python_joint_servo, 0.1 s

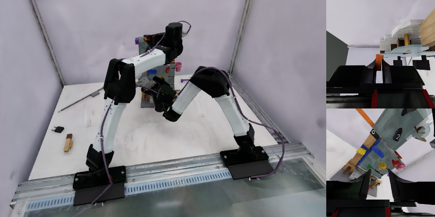R joints 56 125 61 83 51 -61, 399 10 184, 98 5 20, -11 -71 70, 54. L joints -48 123 118 5 -71 91, 470 46 392, 92 39 1, 0 0 -100, 12. Camera -472 137 727, 76 -14 -63, -17 -98 0
right.servo_j([0.979, 2.175, 1.057, 1.452, 0.898, -1.057])
right.gripper.move(0.054)
left.servo_j([-0.834, 2.138, 2.066, 0.095, -1.233, 1.591])
left.gripper.move(0.012)

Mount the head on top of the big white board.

left.servo_j([-0.835, 2.142, 2.072, 0.083, -1.221, 1.588])
left.gripper.move(0.000)
